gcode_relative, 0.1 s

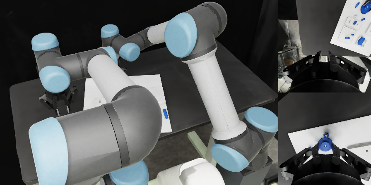R 598 89 38, 0 1 -100, -52 -85 -1, 46. L 342 371 209, -1 0 -100, 0 -100 0, 27. Camera -441 413 974, 67 -30 -68, -41 -91 0

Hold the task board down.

T1 G91 G1 X1.1 Y-0.4 Z3.7 A0.0 B0.0 C0.0 S46.1
T2 G91 G1 X0.0 Y0.0 Z0.0 A0.0 B0.0 C0.0 S27.1
